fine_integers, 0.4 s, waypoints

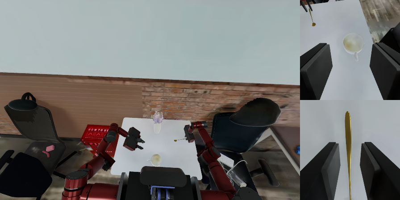R 552 -327 32, 8 -3 -100, -98 -21 -7, 22. L 344 117 281, -12 -70 -71, -99 17 0, 41. Camera -52 46 1213, 69 2 -72, 5 -100 1
55193,-32736,3161,-24198,19633,-1274,2182,34372,11735,28086,15854,-18828,6517,4115

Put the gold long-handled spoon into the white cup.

55206,-32776,2105,-24266,19640,-1268,2198,34381,11738,28081,15858,-18825,6530,4036
